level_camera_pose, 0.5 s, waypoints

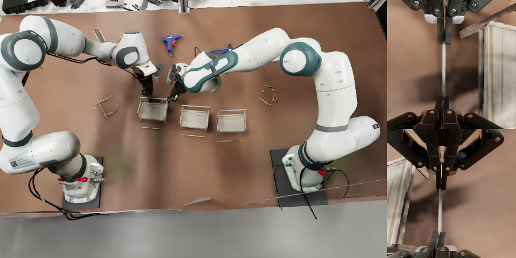R -133 1122 563, -60 76 -24, 10 38 92, 3. L -224 1122 574, 12 87 -48, -10 -47 -87, 3. Camera 1145, 0 94 34, 100 0 0
R467780391440576476510538592003 L444780393512587452490453413003

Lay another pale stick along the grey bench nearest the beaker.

R467781391440576476510538592017 L444781393512587452490453412017
